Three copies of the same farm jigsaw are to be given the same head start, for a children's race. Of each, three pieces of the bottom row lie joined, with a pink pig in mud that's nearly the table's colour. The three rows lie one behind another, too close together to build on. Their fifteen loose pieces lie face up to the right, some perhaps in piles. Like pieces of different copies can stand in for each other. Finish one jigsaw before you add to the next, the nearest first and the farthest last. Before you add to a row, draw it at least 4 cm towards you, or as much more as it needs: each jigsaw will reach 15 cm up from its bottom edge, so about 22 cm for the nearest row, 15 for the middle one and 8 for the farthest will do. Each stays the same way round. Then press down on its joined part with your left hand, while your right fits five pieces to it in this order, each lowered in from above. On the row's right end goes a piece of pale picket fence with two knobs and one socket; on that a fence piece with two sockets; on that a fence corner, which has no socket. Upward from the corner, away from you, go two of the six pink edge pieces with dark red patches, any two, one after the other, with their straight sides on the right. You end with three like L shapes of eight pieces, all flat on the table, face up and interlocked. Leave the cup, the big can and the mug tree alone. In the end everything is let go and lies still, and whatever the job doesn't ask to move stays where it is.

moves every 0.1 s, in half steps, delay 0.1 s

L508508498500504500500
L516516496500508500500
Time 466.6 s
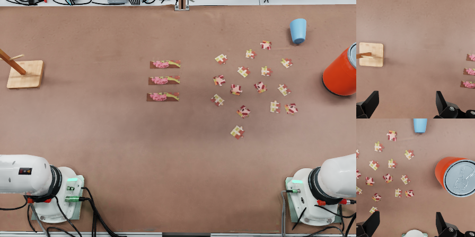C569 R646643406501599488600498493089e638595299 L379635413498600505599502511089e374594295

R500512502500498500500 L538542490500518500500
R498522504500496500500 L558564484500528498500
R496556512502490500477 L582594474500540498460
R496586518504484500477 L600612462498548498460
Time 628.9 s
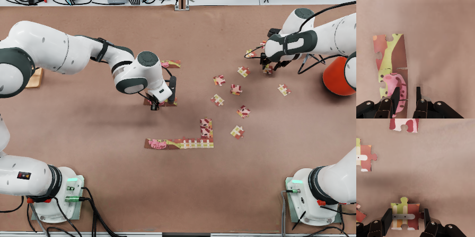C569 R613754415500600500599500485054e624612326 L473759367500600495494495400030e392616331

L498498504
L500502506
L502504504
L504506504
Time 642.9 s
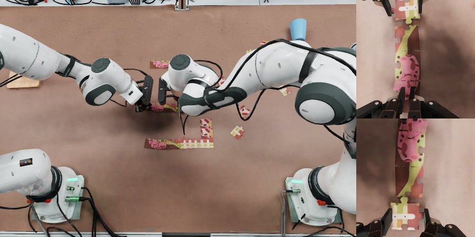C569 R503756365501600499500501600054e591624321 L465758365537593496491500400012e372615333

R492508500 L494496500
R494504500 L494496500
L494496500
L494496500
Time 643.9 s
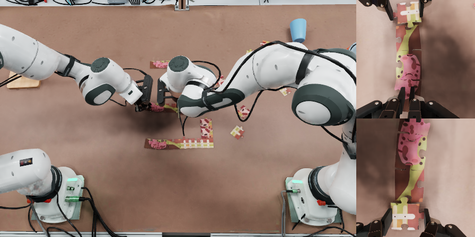C569 R502758365500600500498500600054e590625321 L465758366537593497491500400012e372615332

L494498496
L494500496
L496500496
hold
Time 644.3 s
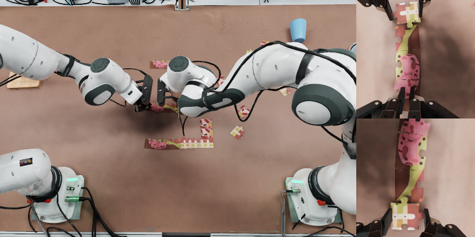C569 R502758365500600500498500600054e590625321 L465757365536593497490500400012e372614332

hold
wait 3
L500504502500506500500
L500506504500512502500
L498508504500516502500
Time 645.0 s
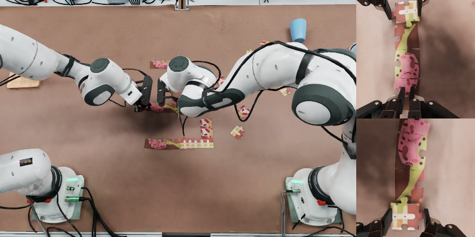C569 R502758365500600500498500600054e590625321 L464757365536593497490501401012e372614332

L500510508498516500500
L504510510498512498500
L510512512498508498500
L514514510498504496500
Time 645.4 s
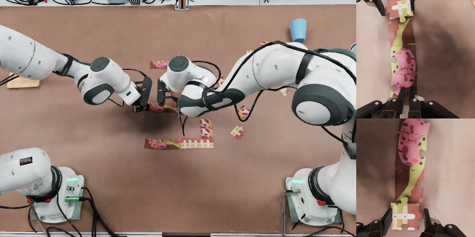C569 R502758365500600500498500600054e590625321 L462758365534594495484501401012e371614331

L518514510498504496500
L518516510498504496500
L518518510
L518518510
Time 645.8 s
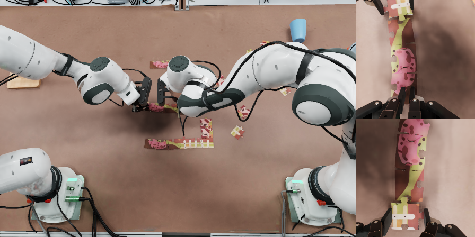C569 R502757365500600500498500600054e590625321 L462758365534594495483501401012e371614332

L518518510
L518518510
L518518510
L518518508
L516514504
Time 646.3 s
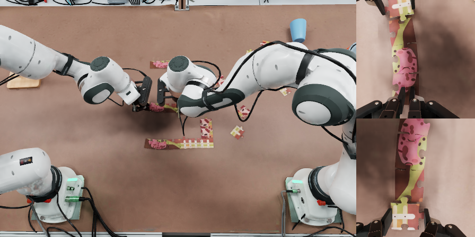C569 R502757365500600500498500600054e590625320 L462758366534594495483501402012e370615332

L512510500
L506506498
L502506494
L500506494
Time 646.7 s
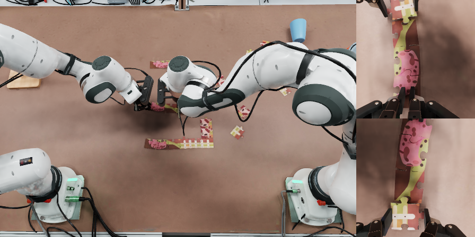C569 R502757365501600500498500600054e590625320 L464759367535593494482501402012e370617334

L498506494
L498506494
L498506494
L498506494
L498506494
L498506494
L498506494
R500504500500502502490 L498506494
R502508498500506502490 L498506494
R502510498500508502490 L498506494
R500512498500508502490 L498506494
R498512500500508502490 L498506494
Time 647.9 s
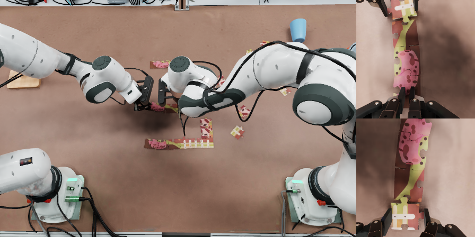C569 R503758364501600499499501600054e590625321 L464759367535593494482501402012e370617334

R496510500500508502490 L498506494
R496508502500508502490 L498506494
R494508502502506502490 L498506494
R494508502502506502490 L498506494
